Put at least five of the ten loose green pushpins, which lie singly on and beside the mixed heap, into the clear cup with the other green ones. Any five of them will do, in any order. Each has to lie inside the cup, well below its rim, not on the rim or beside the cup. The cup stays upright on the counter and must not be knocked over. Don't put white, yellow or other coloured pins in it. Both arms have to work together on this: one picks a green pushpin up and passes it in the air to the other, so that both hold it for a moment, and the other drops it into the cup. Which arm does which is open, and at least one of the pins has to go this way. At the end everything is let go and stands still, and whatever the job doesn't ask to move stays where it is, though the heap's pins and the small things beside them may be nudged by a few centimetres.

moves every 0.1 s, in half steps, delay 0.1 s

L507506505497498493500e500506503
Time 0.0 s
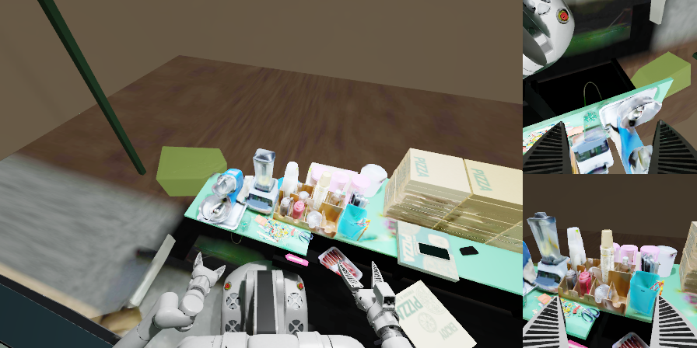C547 R590714336500538593600503499119e596738206 L443763353502565576412465532119e381718241

L529522518493494473500e504522508
L557536541487490449500e510542517
L580540564484484430500e516560529
L595532587485482418500e521570539
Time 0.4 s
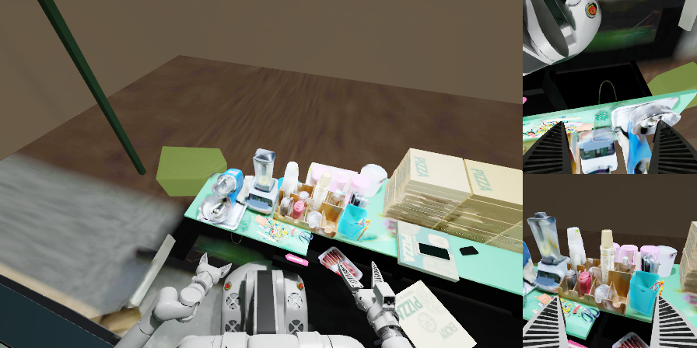C547 R590714336500538593600503499119e596738206 L452769357516569571405490530119e383724243

L602518605487482415500e526574546
L599508610490484421500e528570550
L583498604494488432500e528560550
L563494587497490449500e525546540
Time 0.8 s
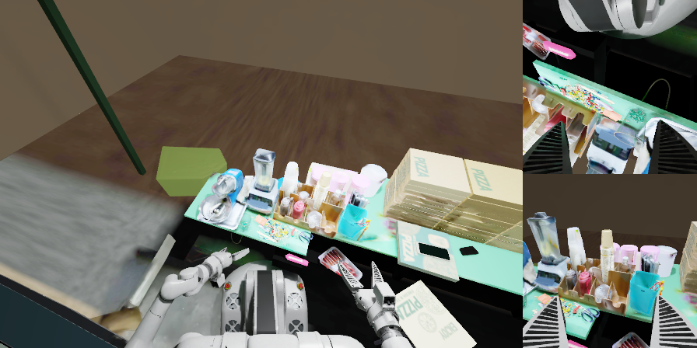C547 R590714336500538593600503499119e596738206 L473773376546559567413546519119e387737252

L537494556499492470500e517530527
L514492529501496488500e509512511
L503494510
L500496503
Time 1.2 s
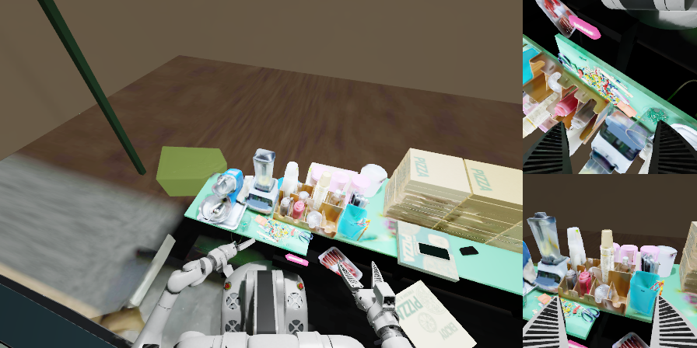C547 R590714336500538593600503499119e596738206 L479772385553550568422561516119e390742257

hold
hold
R498510506499496502460 L502498501501500498460
R495520514499494502460 L502498501501500498460
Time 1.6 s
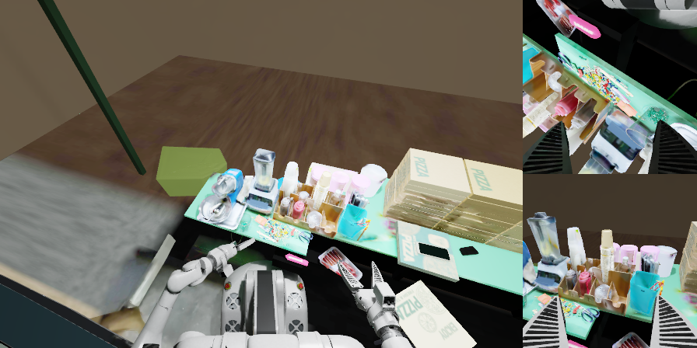C547 R590714337499538593600503499110e596738206 L480772385553550568422561516110e390742257

R494524515499492502460 L500500500500500500460
R493524517499492502460e500518514 L498502499500500500460
R493522517498492503460e496512509 L498502499500500500460
R493522517499492504472 L500502500500500500473
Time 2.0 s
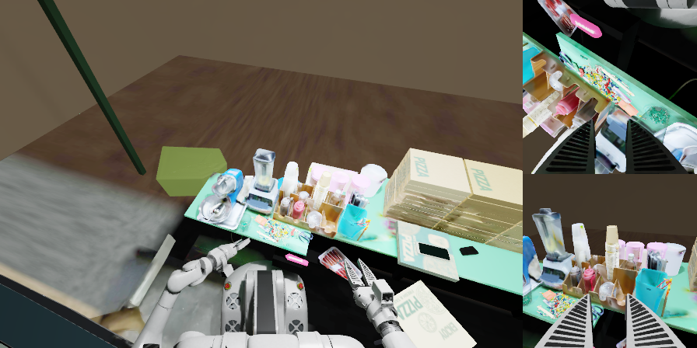C547 R589719340494539592600505504036e597743211 L480772385554550568423561516035e390742257

R493522517500492503489 L500502500500500500489
R493522517499492502500e494512508
R493520517499492502500e493502495
R491522516498492503500
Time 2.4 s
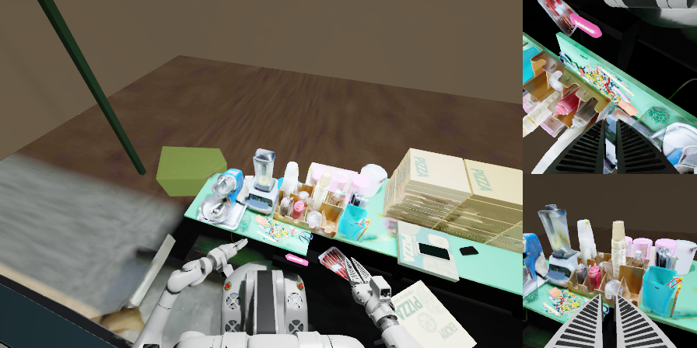C547 R588724343489540591599507510015e597746215 L480772385553549569423561516014e390742257

R491522516498492503500
R493522517499490502500
R491524516499490502500e493506500
R490520517499492502500e488494482
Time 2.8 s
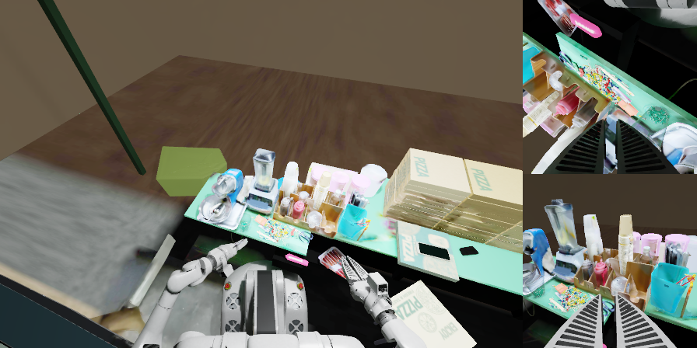C547 R586729347482541590598508516015e597749219 L480772385553549569423561516014e390742257

R490522515498492503500
R491524516499490502500
R491522516499490502500e496492488
R488520516499492502500e499476470
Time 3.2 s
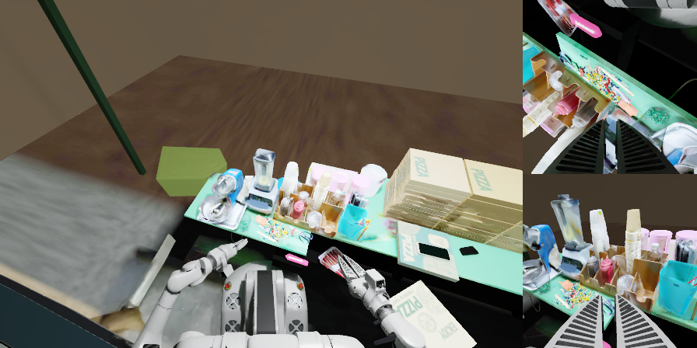C547 R584733350476541588597510522015e596750219 L480772385553549569423561516014e390742257

R490524515497492500500
R490524515497490500500
R491520516497490500500e514476483
R490518517500490500500e516470477
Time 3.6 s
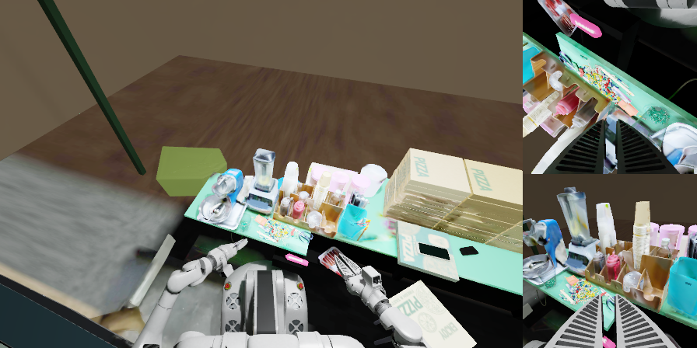C547 R582738353470543586596511527015e597748217 L480772385553549568423561516014e390742257

R491524516498492499500
R490522515497492500500
R488520516498490499500
R488520516498490499500e521488505
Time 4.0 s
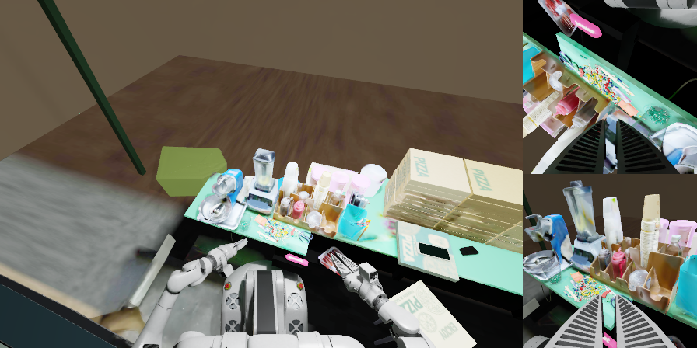C547 R580743357466544583594512533015e600744215 L480772385553549568423561516014e390742257

R487518518498490499500e523486506
R488522516498490499500
R487520515498490499500
R487520515498490499500
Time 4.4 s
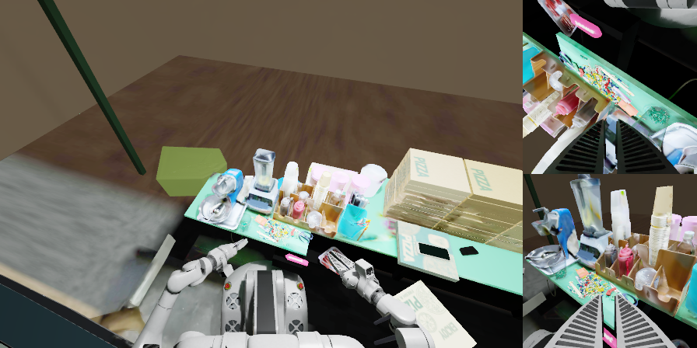C547 R577747360460545580591512539015e604743217 L480772385553549568423561516014e390742257

R487520518500490497500
R487518518500490497500
R484516518498492496500
R484516518498492496500
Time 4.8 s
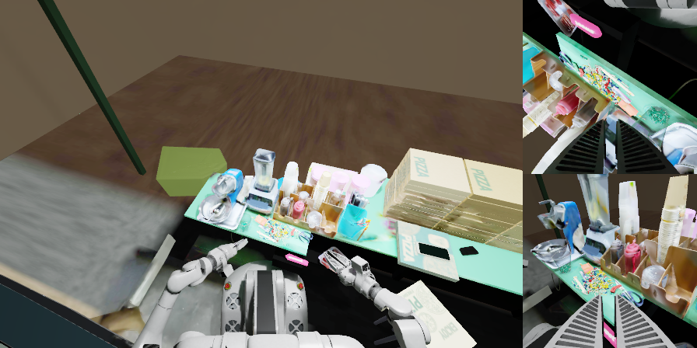C547 R574752363456547576589511545015e607742221 L480772385553549568423561516014e390742257

R487520518498492496500
R488520516498492496500
R484516518499490494500
R484518518499490494500
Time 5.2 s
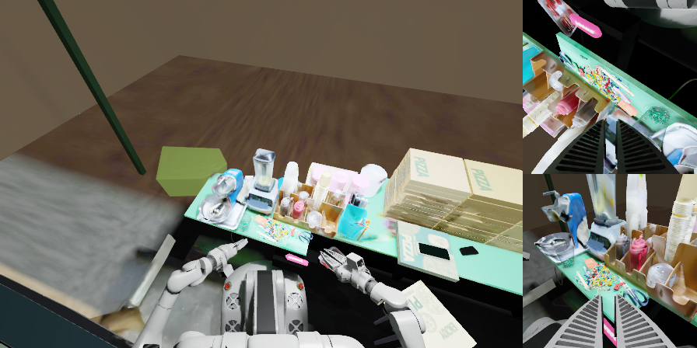C547 R571756366453550573587510549015e611742225 L480772385553549568423561516014e390742257

R484518518499490494500
R484516518498490496500
R484516518497492493500
R484516518499492492500
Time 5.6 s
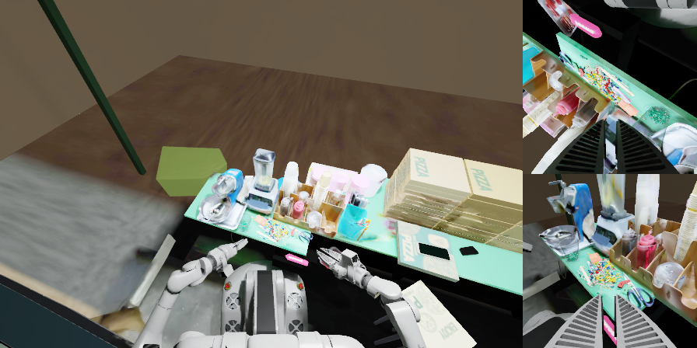C547 R568760369450553569584508554015e616740231 L480772385554549568423561516014e390742257

R486518517497492490500
R487520518496492492500
R486520520496492492500
R487520518496494492500
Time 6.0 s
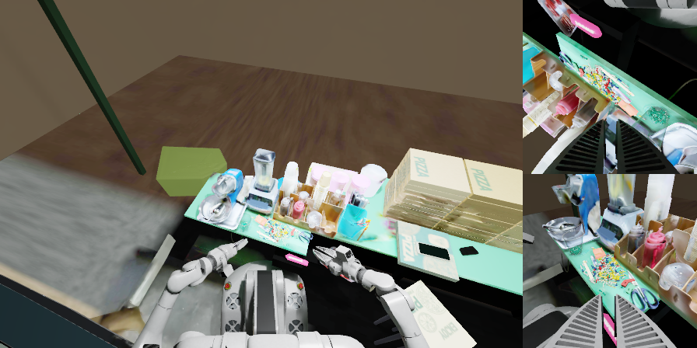C547 R564764372449556565580506559015e620738238 L480772385554549568423561516014e390742257

R487520518497494490500
R490516515497494493500
R490516515497494493500
R488516516496494492500
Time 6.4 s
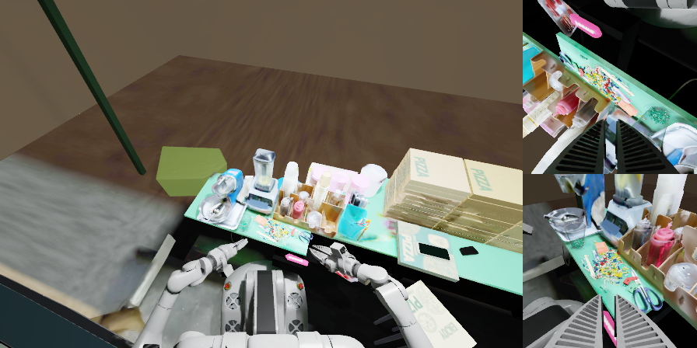C547 R561768375449560561578503563015e623736245 L480772385554549568423561516014e390742257

R486516520495494489500
R484518518495492489500
R484518518495492489500
R484516518495494489500
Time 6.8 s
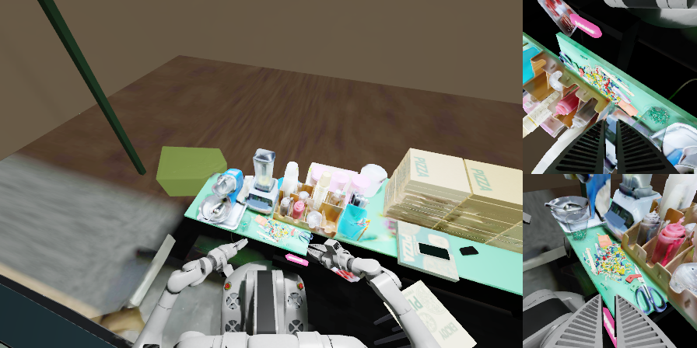C547 R558772378450566556575501566015e627733253 L480772385554549568423561516014e390742257

R490510515497496490500
R490510515497494490500
R487516515494494488500
R486514520494492488500
